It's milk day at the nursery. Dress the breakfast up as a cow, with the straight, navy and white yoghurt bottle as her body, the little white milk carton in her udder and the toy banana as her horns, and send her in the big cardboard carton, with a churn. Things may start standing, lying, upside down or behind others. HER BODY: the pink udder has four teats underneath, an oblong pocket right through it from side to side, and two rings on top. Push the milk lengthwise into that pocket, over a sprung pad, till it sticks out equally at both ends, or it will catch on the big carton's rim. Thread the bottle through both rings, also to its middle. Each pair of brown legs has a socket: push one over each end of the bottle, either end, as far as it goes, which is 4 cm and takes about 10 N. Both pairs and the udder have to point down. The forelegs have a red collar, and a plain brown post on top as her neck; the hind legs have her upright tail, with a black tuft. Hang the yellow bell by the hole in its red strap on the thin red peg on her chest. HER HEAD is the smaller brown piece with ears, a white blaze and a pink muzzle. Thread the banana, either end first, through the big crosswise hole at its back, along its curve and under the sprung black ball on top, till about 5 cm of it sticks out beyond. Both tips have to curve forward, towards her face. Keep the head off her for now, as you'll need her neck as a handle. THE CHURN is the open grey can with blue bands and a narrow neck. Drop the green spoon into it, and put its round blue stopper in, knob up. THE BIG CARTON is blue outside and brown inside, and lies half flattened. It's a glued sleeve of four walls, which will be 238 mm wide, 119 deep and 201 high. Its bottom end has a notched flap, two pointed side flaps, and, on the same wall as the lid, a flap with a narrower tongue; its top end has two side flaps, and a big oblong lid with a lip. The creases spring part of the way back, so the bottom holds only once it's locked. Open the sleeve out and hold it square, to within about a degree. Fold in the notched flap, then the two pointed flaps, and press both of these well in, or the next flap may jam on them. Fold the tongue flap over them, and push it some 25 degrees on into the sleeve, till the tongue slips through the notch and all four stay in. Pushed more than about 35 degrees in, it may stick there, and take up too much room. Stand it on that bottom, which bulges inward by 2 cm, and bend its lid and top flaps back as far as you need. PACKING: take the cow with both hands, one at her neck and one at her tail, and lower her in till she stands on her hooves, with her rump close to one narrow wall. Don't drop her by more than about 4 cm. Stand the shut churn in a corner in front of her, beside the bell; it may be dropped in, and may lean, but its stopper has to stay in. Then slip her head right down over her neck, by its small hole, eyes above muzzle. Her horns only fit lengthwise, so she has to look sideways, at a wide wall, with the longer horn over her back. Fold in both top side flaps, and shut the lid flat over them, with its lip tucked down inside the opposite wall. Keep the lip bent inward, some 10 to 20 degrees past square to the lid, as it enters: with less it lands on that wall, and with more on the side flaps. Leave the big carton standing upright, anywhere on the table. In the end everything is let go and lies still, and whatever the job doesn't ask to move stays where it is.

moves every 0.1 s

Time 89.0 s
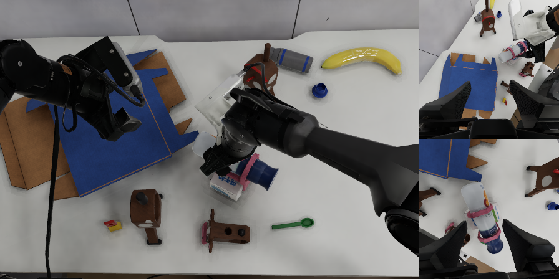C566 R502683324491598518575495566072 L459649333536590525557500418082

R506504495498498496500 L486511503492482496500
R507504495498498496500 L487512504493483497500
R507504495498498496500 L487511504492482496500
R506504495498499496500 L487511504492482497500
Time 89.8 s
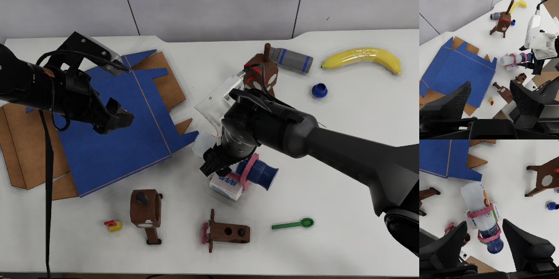C566 R502683324491598518575495566072 L453648333537589525580483443082

R506503496498499496500 L492511504496492500500
R506503496498498496500 L493512505497495501500
R506504495499498496500 L493512505498496501500
R506503496499499497500 L493512505498496501500
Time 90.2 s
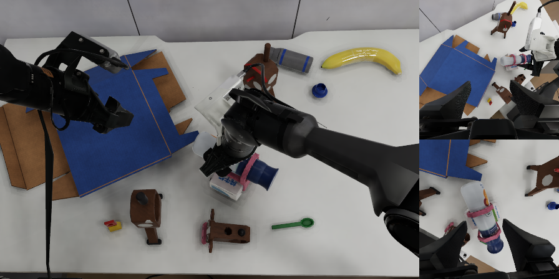C566 R502683324491598517575495566072 L453648333537589525582481445082

R506503496499499497500 L493512505498496501500
R506503496499499497500 L493511505498496501500
R506503496499499497500 L494511505498496501500
R506503496499498497500 L494511505498496502500
R506503496499498497500 L493512505498496502500
R506503496499499497500 L493511506498496501500
R506503496499499497500 L493511506498496502500
R506503496499499497500 L493512505498497502500
R506503496499498497500 L490511504495490499500
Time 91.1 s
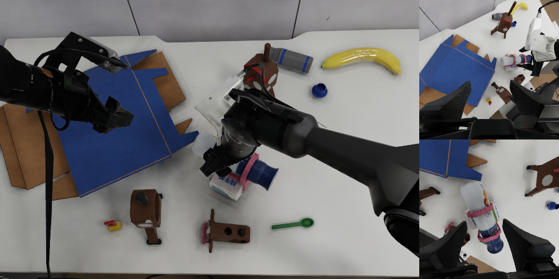C566 R502683324491598517575495566072 L453648333537589525582481446082

R506503496499498497500 L486510504493483497500
R506503496499499497500 L484510503490477495500
R506503496499499497500 L483510502489475494500
R506503496499499497500 L484511502489474493500
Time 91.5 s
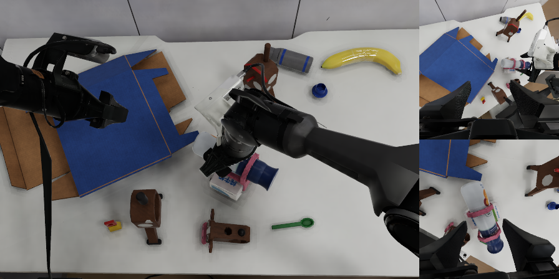C566 R502683324491598517575495566072 L450648333538589526589472465082

R506503496499499497500 L484511502489475493500
R506503496499499497500 L484510502489475493500
R505502496499499497500 L484510502489475493500
R505502497499499497500 L484510501489475493500
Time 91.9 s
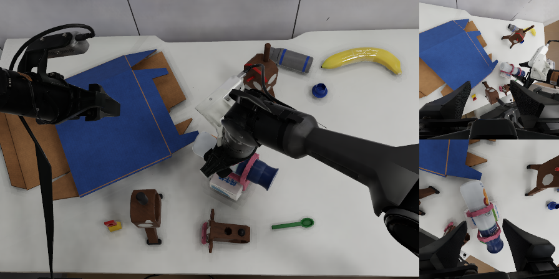C566 R503684324492598517575495566072 L446647333539588526592462490082

R504502497499499497500 L484510501489474493500
R504502497499499497500 L484510501489474493500
R504502496499499498500 L485510501488475493500
R504502497 L485510500488475493500
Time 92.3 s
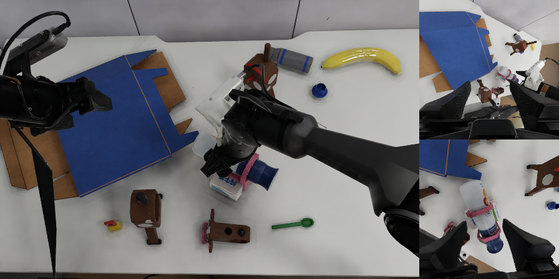C566 R503684324492598517574494567072 L442647332540588527588455517082

R504502496499499497500 L485510500488475492500
R504502497 L485510500489475492500
R504502497 L485510500489475492500
R504502497 L485510500489475492500
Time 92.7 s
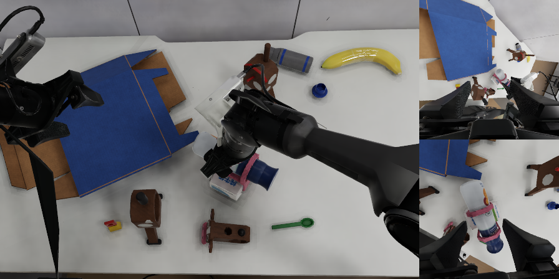C566 R503684324492598517574494567072 L439647331542586528576450541082

R504502497 L485510500488475492500
R504502497 L485510500488475492500
R503501497 L485510500488475492500
R502501498 L485510500489475491500
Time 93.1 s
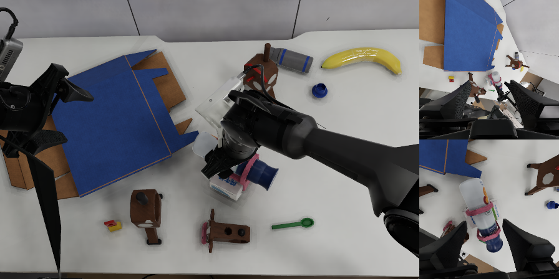C566 R503684323493598517574493567072 L436647329543585530559449563082

L486510500489475491500
L486510500489475491500
L486510500488475491500
L486510499488475491500
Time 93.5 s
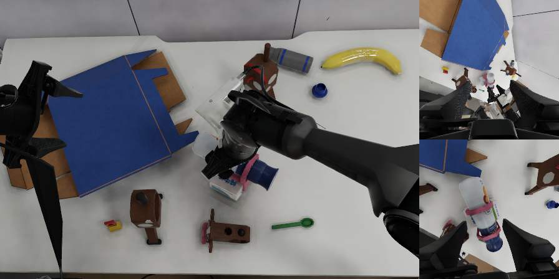C566 R503684323494598517574493567072 L433646328544584532536451579082

L486510499488475490500
L486510499488476490500
L486510499488476490500
L487510499488476490500
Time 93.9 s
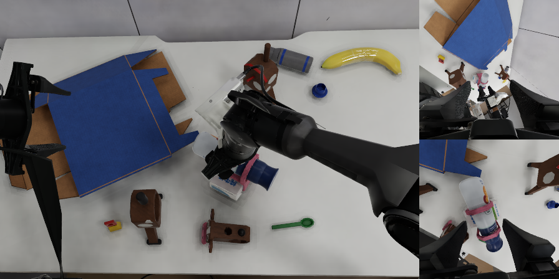C566 R503684323494598517574493567072 L430646327545582534514455588082

L487510499488475490500
L487510499488475490500
L487510498488476490500
L487510498489476489500
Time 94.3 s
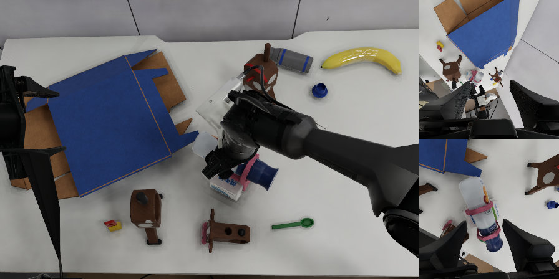C566 R503684323494598517574493567072 L428646325546580537486465593082

L487510499489476489500
L487509499488476489500
L488510499488476488500
L493516494487478487500
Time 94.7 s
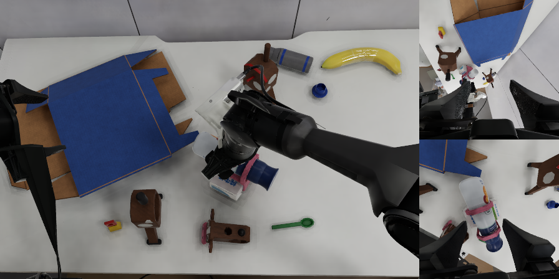C566 R503684323494598517574493567072 L426646323547578540462477589082

L497523490486481486500
L505532485488491489500
L512538483490500492500
L516541481492506494500
